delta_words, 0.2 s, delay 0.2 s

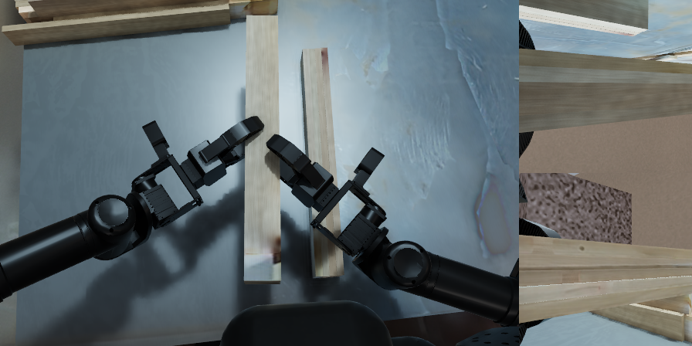R 6 817 283, -74 -2 68, -2 100 2, 94. L 2 831 315, 82 1 58, 0 -100 1, 66. Camera 1012, 0 96 27, 100 0 0

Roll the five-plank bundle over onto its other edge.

R right 1 down 6 near 1 tipnear 1 tipright 1 close 1 L left 1 up 5 away 2 tipaway 1 close 41
